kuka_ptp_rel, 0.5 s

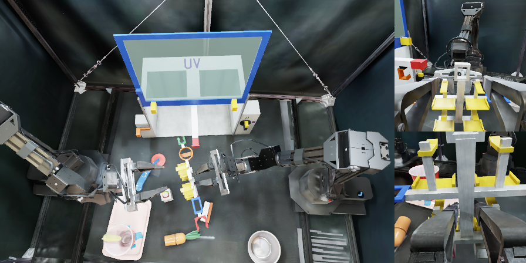R joints -8 7 45 149 52 -164, -28 16 194, -29 95 -7, 95 30 4, 16. L joints -34 -24 55 115 56 -130, -50 102 304, 25 -97 2, -97 -25 2, 54. Camera -192 -4 1000, 39 2 -92, 6 -100 1

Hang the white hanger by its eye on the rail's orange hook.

R: PTP_REL {A1 1.63, A2 1.09, A3 -2.05, A4 3.53, A5 -0.13, A6 -0.64}
R: GRIP(0.0)
L: PTP_REL {A1 0.12, A2 -0.22, A3 0.08, A4 0.00, A5 -0.34, A6 0.17}
L: GRIP(54.7)
